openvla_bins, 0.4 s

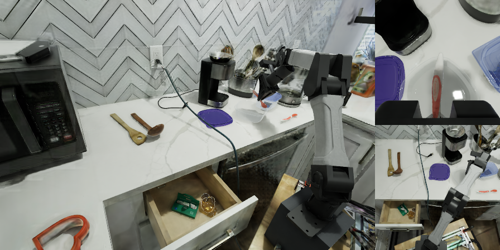R 368 -131 917, -39 41 83, 91 2 42, 9. Camera 474, 5 -84 -53

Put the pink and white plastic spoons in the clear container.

127 136 133 123 127 129 0
